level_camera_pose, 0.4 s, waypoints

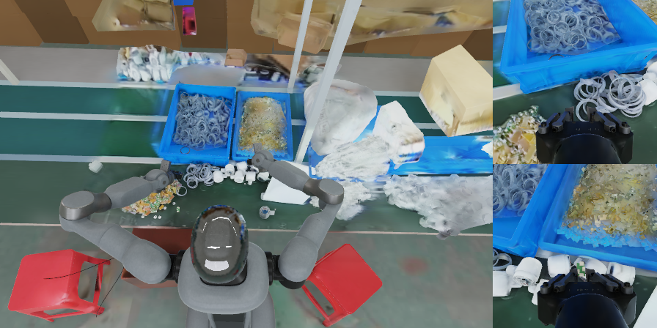R 67 1308 851, -12 85 51, 98 3 18, 15. L -338 1312 774, 15 79 60, 97 1 -25, 25. Camera 1427, 2 84 54, 100 -2 0
R517827463488585551598503518015 L415828443515579560597501475025

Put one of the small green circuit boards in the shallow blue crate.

R545827480498590544600500504000 L415844416525579556591500458026
